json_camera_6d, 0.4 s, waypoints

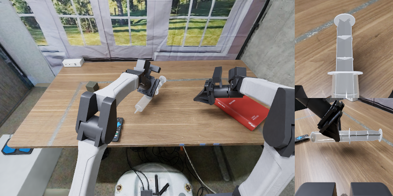R 242 9 687, -82 1 57, 45 -59 66, 0. L 10 -18 783, 37 11 92, 85 36 -38, 43. Camera 624, -2 -69 -72
{"right": {"position": [0.242, 0.009, 0.687], "rotation": [-0.350, -0.804, -0.481, 0.454, -0.595, 0.664], "gripper": 0.000}, "left": {"position": [0.010, -0.018, 0.783], "rotation": [0.377, -0.925, -0.043, 0.851, 0.364, -0.379], "gripper": 0.043}}

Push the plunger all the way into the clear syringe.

{"right": {"position": [0.237, -0.012, 0.704], "rotation": [-0.350, -0.762, -0.545, 0.397, -0.648, 0.650], "gripper": 0.000}, "left": {"position": [0.017, 0.000, 0.732], "rotation": [0.572, -0.795, -0.204, 0.590, 0.571, -0.571], "gripper": 0.000}}
